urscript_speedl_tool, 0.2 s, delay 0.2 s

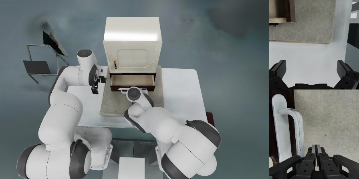R 3 983 503, 1 91 42, 0 42 -91, 2. L -243 864 509, -2 100 0, -1 0 -100, 85. Camera 1163, 1 87 50, 100 -1 0

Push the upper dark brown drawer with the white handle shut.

speedl(in_tool([0.001, -0.083, 0.036, -0.01, 0.01, 0.00]), a=5) # right
rq_move(254) # right
speedl(in_tool([0.000, 0.000, 0.000, 0.00, 0.00, 0.00]), a=5) # left
rq_move(0) # left
